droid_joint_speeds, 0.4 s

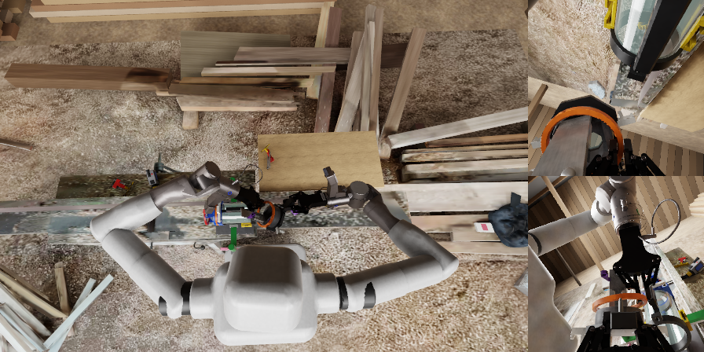R joints 46 75 -75 -107 85 1 65, 283 -89 342, -13 99 5, 86 14 -49, 26. L joints -85 49 85 -112 104 -54 35, 301 3 308, -15 -65 -74, 95 11 -30, 8. Camera 55 -8 1349, 32 0 -95, -3 -100 -1

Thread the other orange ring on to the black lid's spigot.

[0.00, 0.00, 0.00, 0.00, 0.00, 0.00, 0.00, 1.00, 0.03, -0.03, 0.00, 0.00, -0.03, 0.04, -0.05, 1.00]
